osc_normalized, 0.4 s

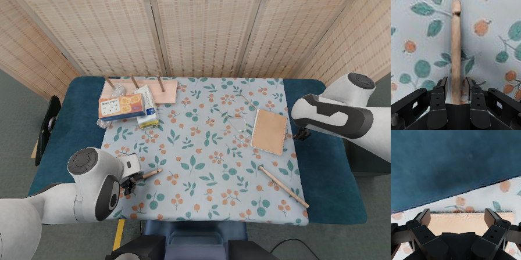R 580 -425 64, 0 1 -100, -96 30 0, 85. L 331 280 41, -1 0 -100, -91 -42 1, 29. Camera 254 3 766, 40 3 -92, 5 -100 -1

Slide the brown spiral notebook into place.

[0.001, -0.022, -0.149, 0.000, 0.000, 0.000, -0.99, 0.256, -0.226, 0.277, -0.119, -0.027, -0.230, 0.70]
